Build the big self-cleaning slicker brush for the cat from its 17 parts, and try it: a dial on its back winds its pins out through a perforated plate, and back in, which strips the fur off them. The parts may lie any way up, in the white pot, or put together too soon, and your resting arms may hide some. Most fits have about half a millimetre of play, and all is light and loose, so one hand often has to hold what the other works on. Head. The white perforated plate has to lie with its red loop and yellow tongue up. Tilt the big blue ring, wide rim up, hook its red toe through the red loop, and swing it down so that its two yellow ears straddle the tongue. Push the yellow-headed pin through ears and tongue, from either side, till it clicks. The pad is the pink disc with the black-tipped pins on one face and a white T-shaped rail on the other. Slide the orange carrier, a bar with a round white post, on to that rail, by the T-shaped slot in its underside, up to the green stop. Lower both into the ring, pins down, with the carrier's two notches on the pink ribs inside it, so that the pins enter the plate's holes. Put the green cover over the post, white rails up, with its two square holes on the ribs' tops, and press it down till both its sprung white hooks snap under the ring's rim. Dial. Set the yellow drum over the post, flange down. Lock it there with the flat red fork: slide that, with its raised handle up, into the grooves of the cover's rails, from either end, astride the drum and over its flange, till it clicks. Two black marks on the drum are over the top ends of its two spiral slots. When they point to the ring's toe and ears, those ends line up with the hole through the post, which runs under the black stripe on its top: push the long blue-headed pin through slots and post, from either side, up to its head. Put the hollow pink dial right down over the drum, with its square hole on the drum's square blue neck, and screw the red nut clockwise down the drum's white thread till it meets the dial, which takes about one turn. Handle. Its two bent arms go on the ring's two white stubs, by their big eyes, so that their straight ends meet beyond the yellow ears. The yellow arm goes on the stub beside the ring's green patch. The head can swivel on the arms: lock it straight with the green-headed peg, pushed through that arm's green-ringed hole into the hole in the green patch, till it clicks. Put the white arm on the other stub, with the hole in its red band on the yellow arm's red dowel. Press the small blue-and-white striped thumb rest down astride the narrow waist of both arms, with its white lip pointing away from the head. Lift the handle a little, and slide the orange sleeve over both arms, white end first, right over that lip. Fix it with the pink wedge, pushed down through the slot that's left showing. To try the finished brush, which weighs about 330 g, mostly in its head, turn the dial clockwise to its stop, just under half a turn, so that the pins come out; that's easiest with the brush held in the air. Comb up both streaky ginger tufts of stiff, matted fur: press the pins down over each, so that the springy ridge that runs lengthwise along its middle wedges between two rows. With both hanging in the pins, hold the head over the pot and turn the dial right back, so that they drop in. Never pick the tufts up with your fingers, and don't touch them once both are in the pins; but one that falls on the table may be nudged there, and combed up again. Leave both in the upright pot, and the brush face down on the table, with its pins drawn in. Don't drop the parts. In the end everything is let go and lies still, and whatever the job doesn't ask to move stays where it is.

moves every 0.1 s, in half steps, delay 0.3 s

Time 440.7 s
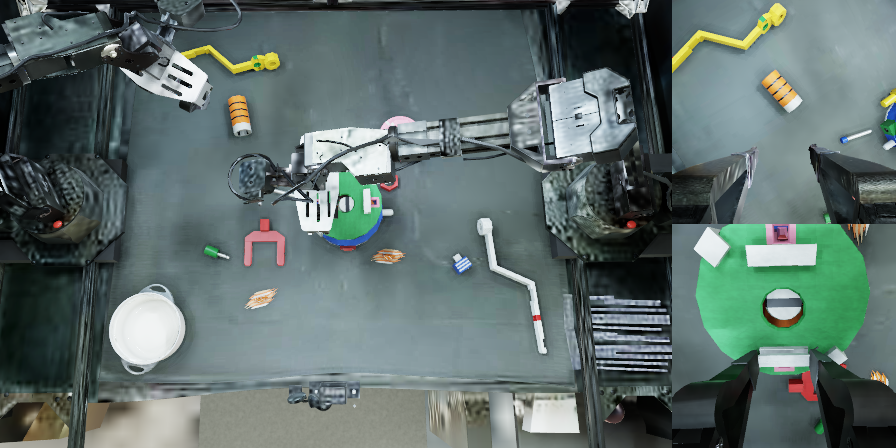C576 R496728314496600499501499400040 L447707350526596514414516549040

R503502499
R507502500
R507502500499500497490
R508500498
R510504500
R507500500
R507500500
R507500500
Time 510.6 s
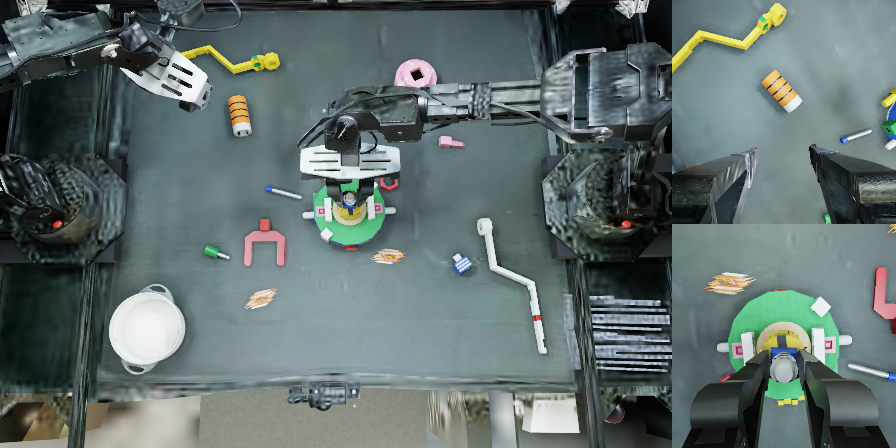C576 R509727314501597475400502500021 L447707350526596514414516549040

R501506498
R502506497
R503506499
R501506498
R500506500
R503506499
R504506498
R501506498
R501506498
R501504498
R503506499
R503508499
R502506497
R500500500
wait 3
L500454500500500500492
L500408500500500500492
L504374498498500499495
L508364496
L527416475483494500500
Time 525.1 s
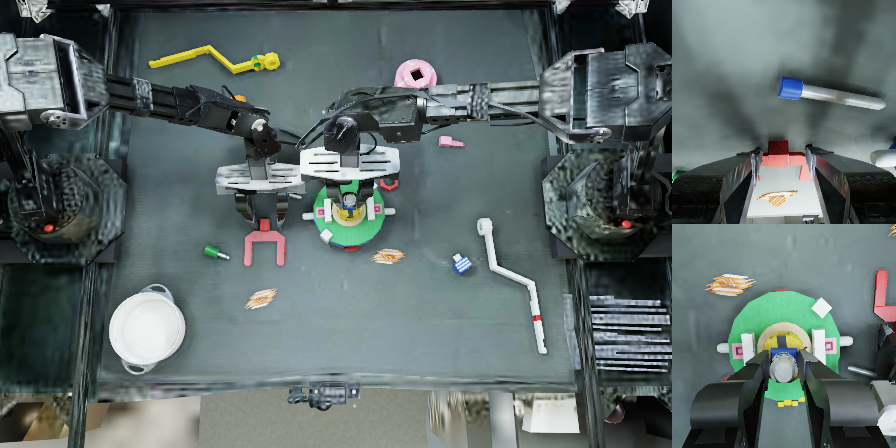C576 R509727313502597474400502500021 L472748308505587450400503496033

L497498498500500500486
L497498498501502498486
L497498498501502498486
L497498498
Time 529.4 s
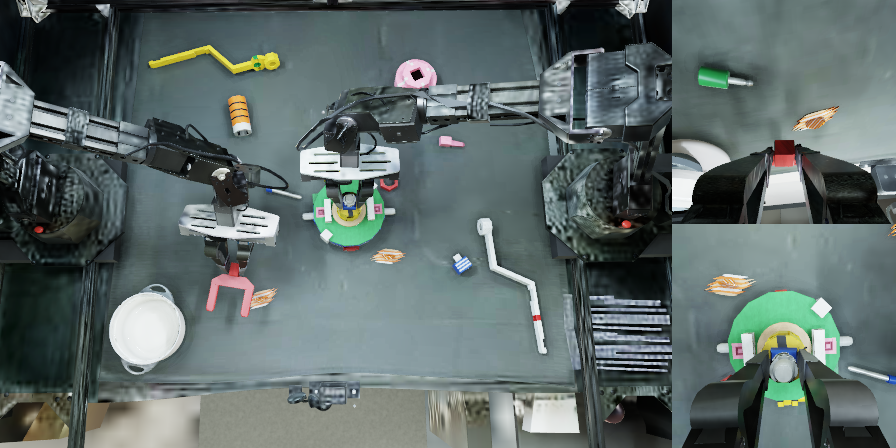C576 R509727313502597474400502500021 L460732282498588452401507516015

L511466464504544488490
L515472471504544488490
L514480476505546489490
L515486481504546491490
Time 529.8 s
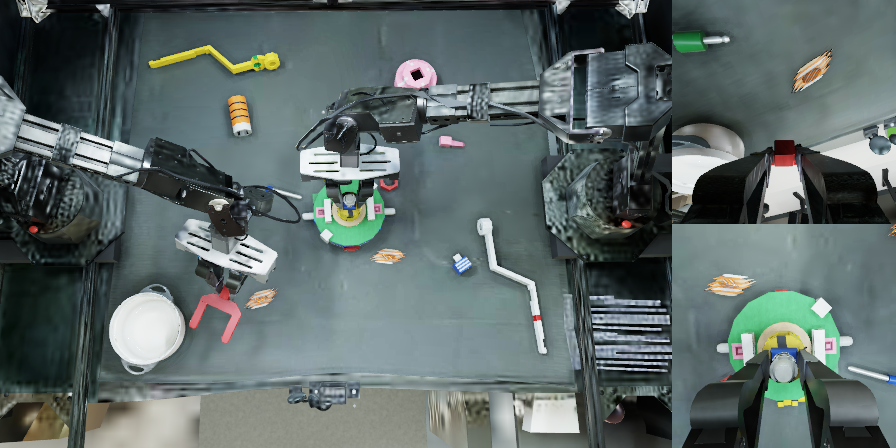C576 R509727313502597474400502500021 L459726273492589455410512541015

L516488484504546491490
L519490486504544491490
L518490488504544491490
L520490489504544491490
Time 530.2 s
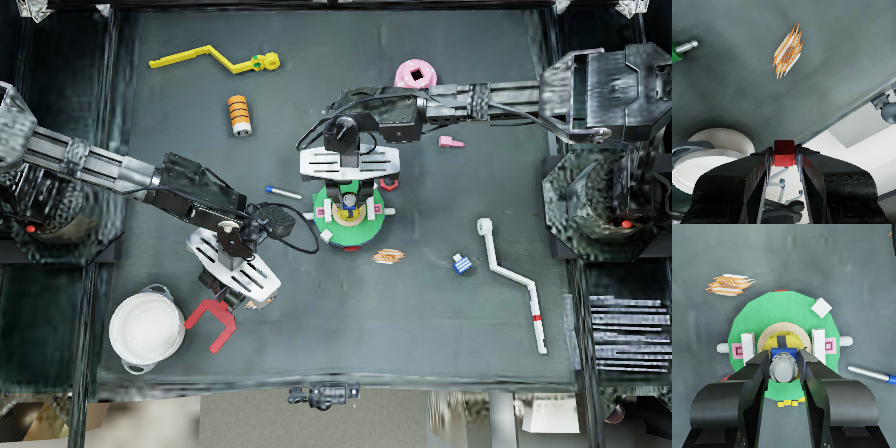C576 R509727313502597474400502500021 L460723270485591461426515565015

L520490489504546491490
L521490490504546491490
L521490488504546491490
L521490490506542492490
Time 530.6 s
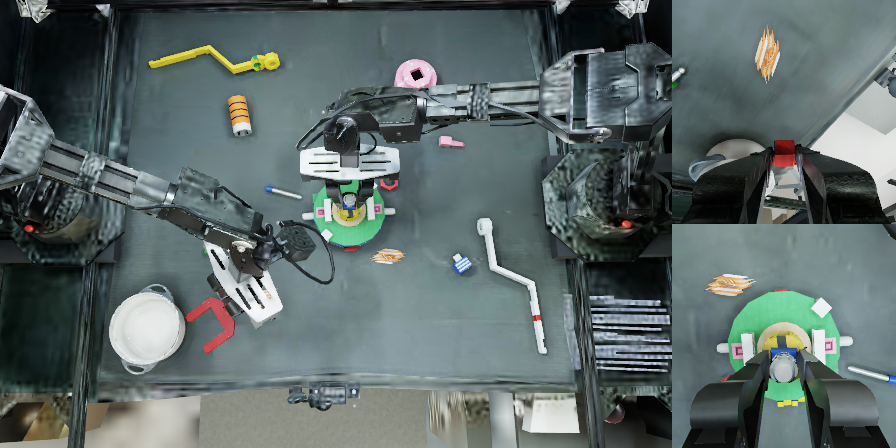C576 R509727313502597474400502500021 L462723268479593469447516583015

L521490490504538491490
L519492494503530492490
L521492495502526494490
L518492495503526495490
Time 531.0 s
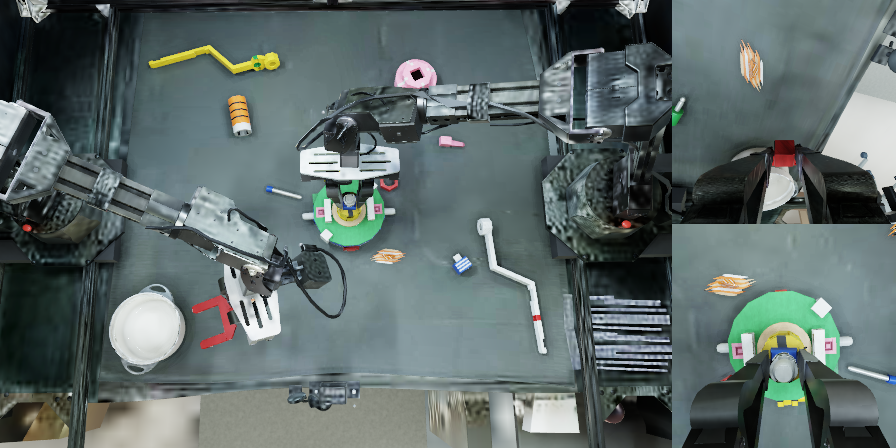C576 R509727313502597474400502500021 L464722267475594478471515595015

R499498504 L521492495502526494490
L516494494502522494490
L513492495501512496490
L509492497
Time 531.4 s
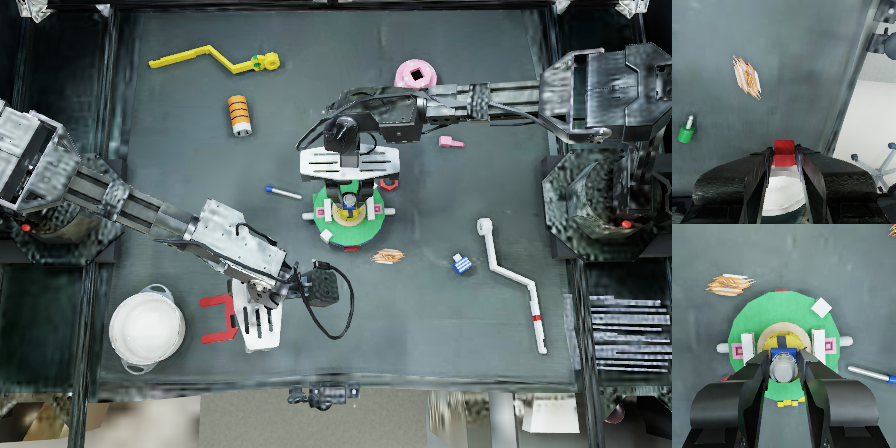C576 R509727313502597474400502500021 L466722267474595483487514598015

L509492497
L508494498
L508492498
L509492497
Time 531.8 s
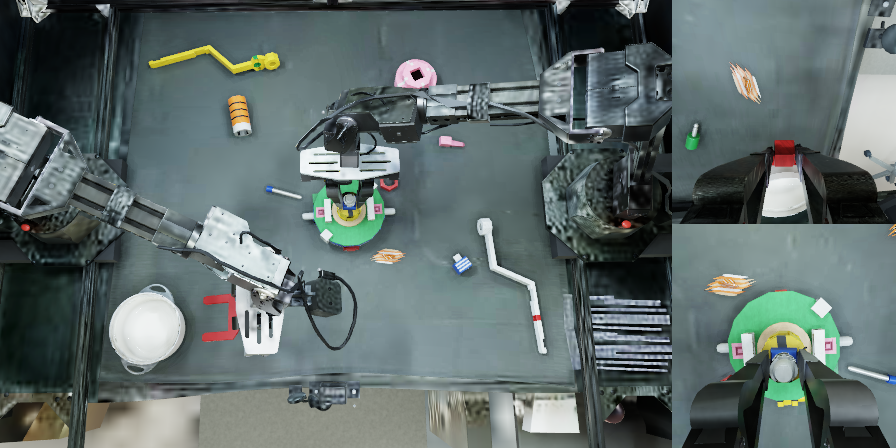C576 R509727313502597474400502500021 L467722266474595485491513599015

L509492497
L508494496
L509494497
L508492498
L508492498
L508492498
L508492498
L508492498
L509492497
L509492497
L508492498
L508492498
L508492498
L508492498
L508494496
L509492497
L508492498
L508492498
L508492498
L518492498501516496490
L527494497503534495490
L532496496503542495490
L534496497505544496490
L536498501507544497490
L539498500507544497490
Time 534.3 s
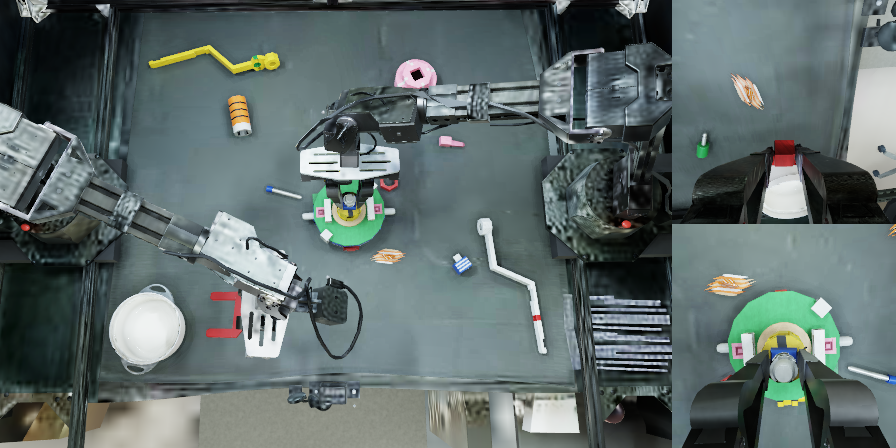C576 R509727313502597474400502500021 L470722267473596491508511599015

L542498500507544497490
L542498502507544497490
L543498505508544496490
L544496504508544496490
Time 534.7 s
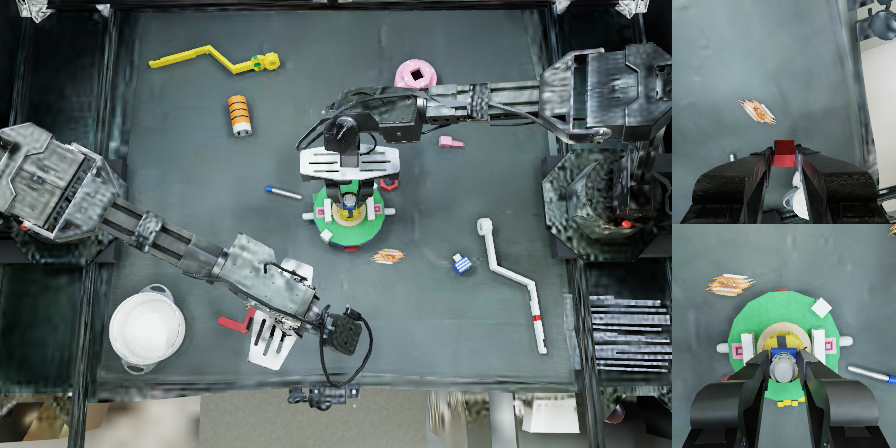C576 R509727313502597474400502500021 L476723267473596503535507593015

L544496504508544498490
L547496503508544498490
L547496506508544498490
L546498510508542498490
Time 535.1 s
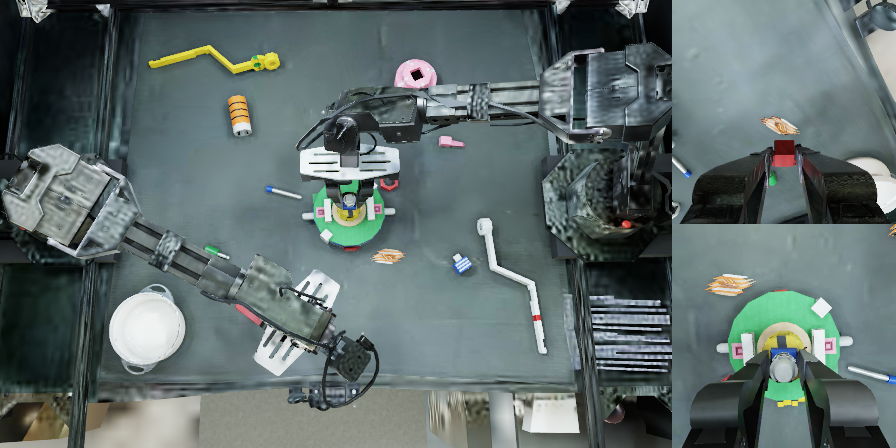C576 R509727313502597474400502500021 L483723268475596515560503580015

L549498510508542498490
L548498511510542500490
L551496514512542501490
L551496514512542501490
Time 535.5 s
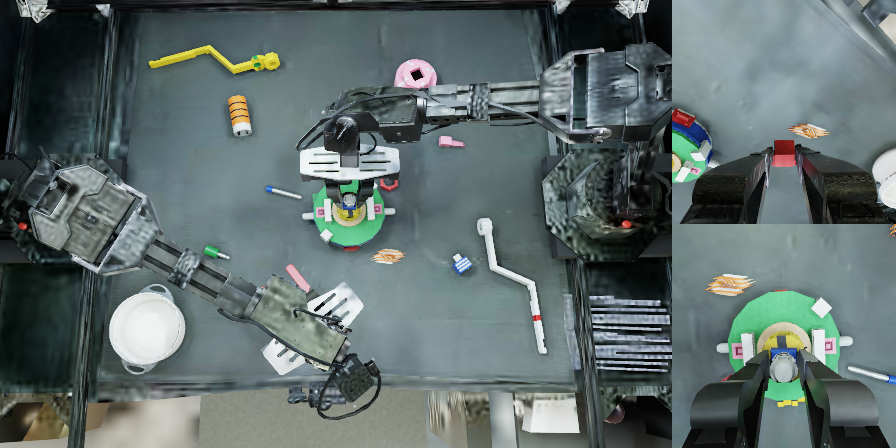C576 R509727313502597474400502500021 L490725270480594526580500560015

L552498519513540499490
L554500520512542501490
L554504528512540501490
L550506532512536501490
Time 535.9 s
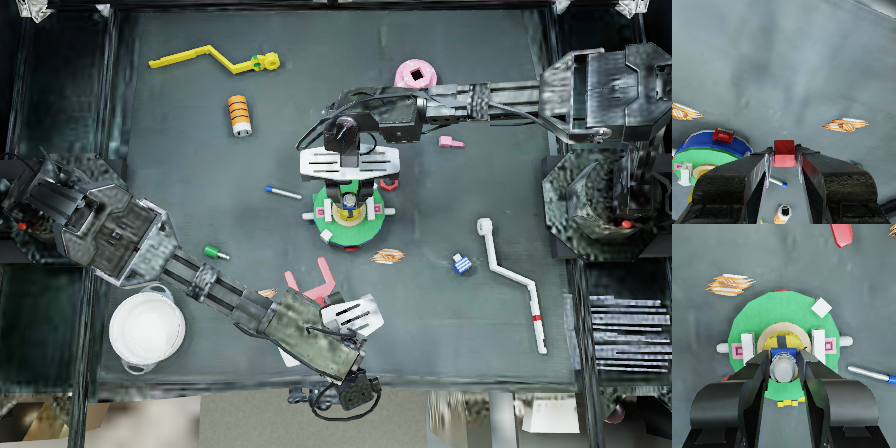C576 R509727313502597474400502500021 L499727273486592538593499537015

L538502529508524498490
L532502527505514496490
L527500531503508495490
L523504533502508497490
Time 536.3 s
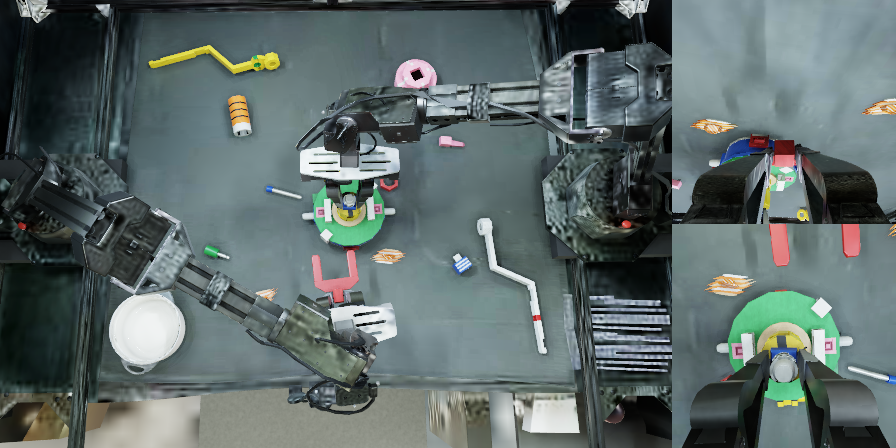C576 R509727313502597474400502500021 L505730277493588547599501514015

L517500531
L512500528
L508498523501500498490
L508500523503502499490
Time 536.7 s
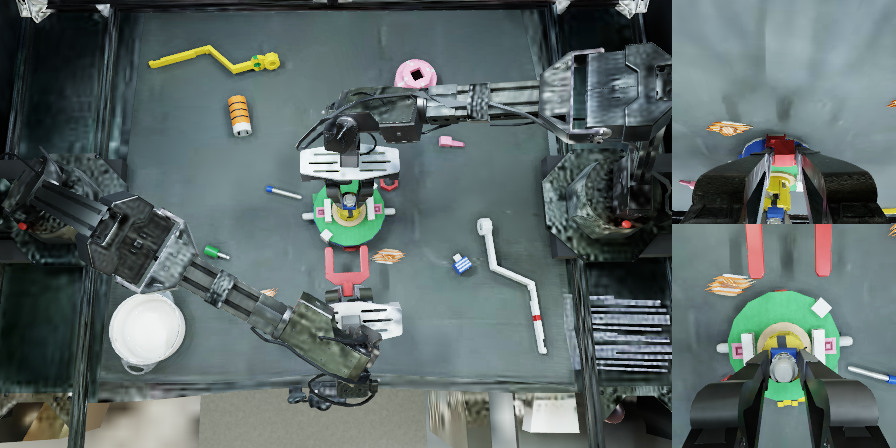C576 R509727313502597474400502500021 L509731279496587548600500508015

L509500526
L508498523
L507500525501500498490
L507500522
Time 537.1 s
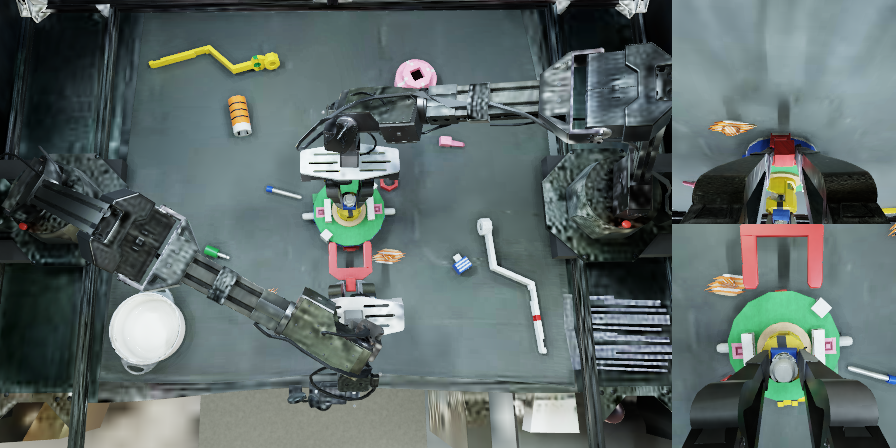C576 R509727313502597474400502500021 L510733281497587549600500506015

L506496519
L504490515
L504488515
L505488513
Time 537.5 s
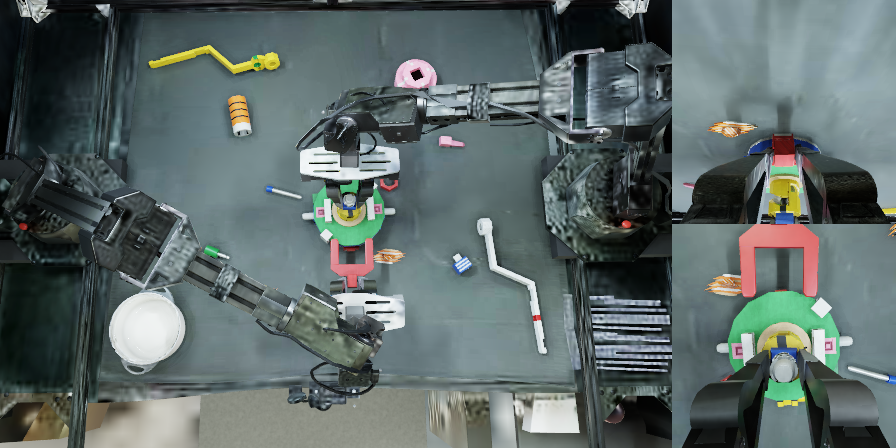C576 R509727313502597474400502500021 L510734283497587549600500505015

L505488513
L505486511
L505486511
L505486513
L506488512
L505486513
L505488513
L505488511
L505486513
L505486513
L505486511
L505486511
L505486513
L505486513
L505486513
L505486513
L505486513
L505488511
L504488508
L504488505
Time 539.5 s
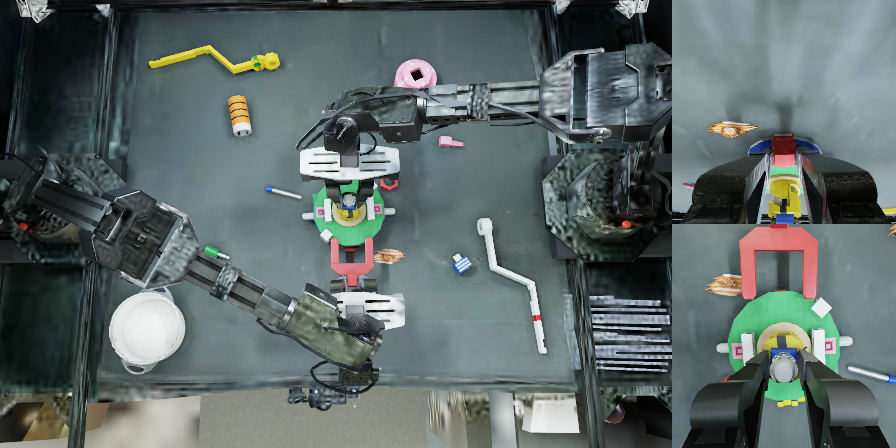C576 R509727313502597474400502500021 L510734283497587550600500505015

L504488505
L503490514501498498490
L502494521502496501490
L503498527502494501490
L502498528502494501490
L502500521
L501504520
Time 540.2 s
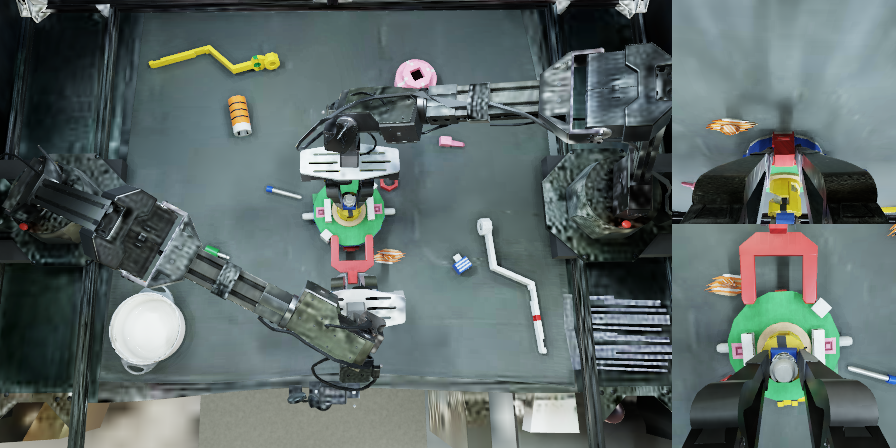C576 R509727313502597474400502500021 L510734285496586550600501507015

L499504519502496501490
L501500516
L502498518
L500502517
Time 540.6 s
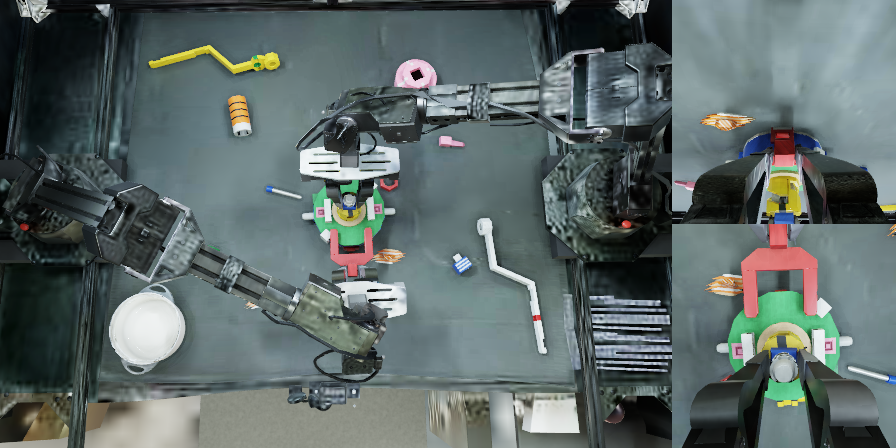C576 R509727313502597474400502500021 L510735288495586550600502508015

L501502516
L504498512
L502494508
L503494507
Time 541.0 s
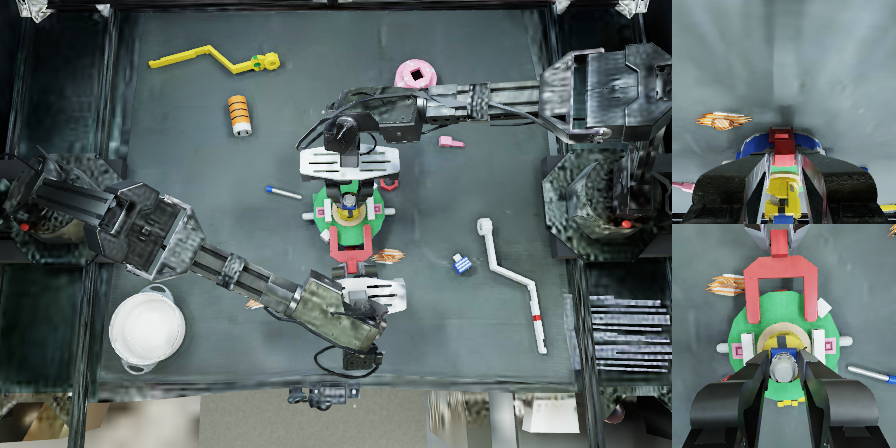C576 R509727313502597474400502500021 L510736289494586551600502509015

L502494508
L503494507
L502494508
L504492508
L503494507
L503494507
L503492507
L502494508
L503492507
L501492506
L503492507
L503492507
L503494507
L503494507
L502492504
L501494503
L502494501
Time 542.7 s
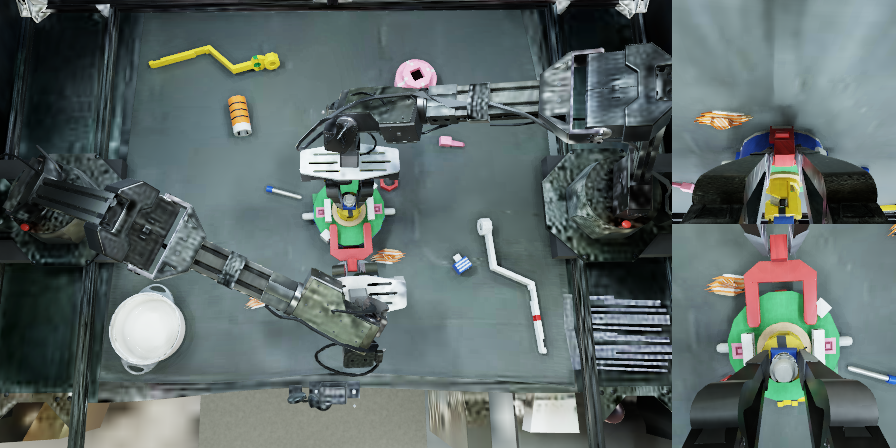C576 R509727313502597474400502500021 L510736290493586551600502509015

L502492501
L502492501
L503492502
L502492501
L502492501
L502496501
L503498502
L503496502
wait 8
L500498500
hold
hold
hold
hold
hold
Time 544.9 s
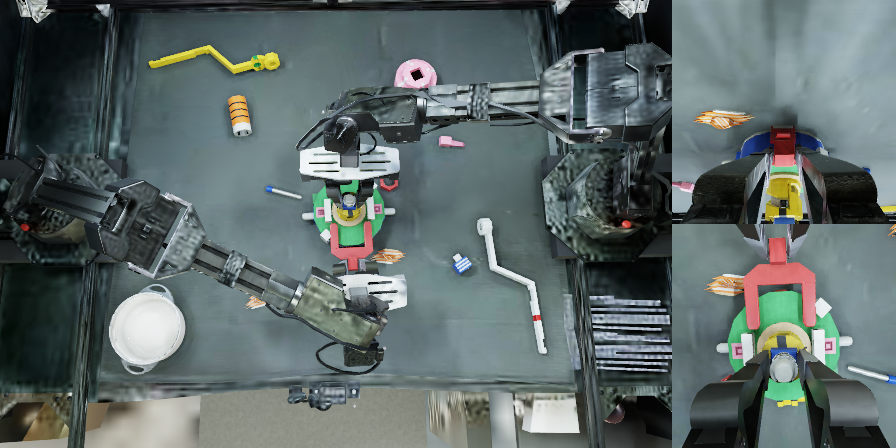C576 R509727313502597474400502500021 L510737290494586551600502509015

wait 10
L501500498498500499490
L501496496
L501494496
L501496496
hold
L501496498
hold
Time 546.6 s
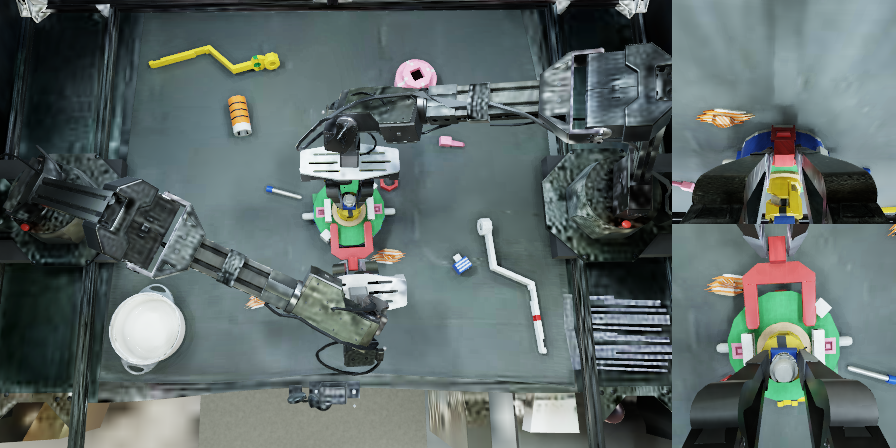C576 R509727313502597474400502500021 L511736290494586550600501509015

hold
L502498497
L502498497
hold
hold
L502498497
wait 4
L501504498499500502490
L498510499
L497514501
L496516502502502504490
L496516502
L495514504
L496510502
